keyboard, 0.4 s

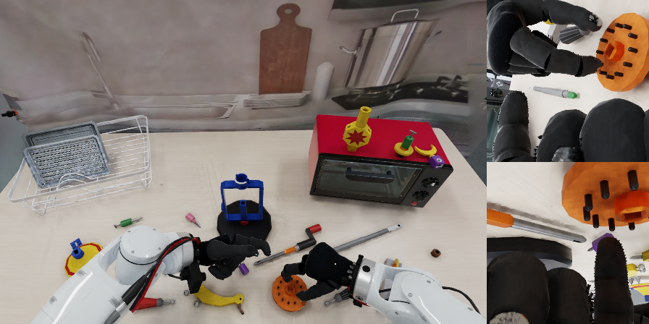R 96 648 216, -60 71 -36, 51 -1 -86, 28, tips -8 -138 192, -1 -176 189, -4 -127 90, 6 -125 86, 10 -127 69. L 14 549 240, 88 -28 -38, 44 80 40, 49, tips -40 130 191, -32 186 187, -11 134 94, -1 132 79, 10 126 67. Camera 697, -2 72 69, 100 3 0

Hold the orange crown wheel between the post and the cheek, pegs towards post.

R> a3 f5 x1 L> x1
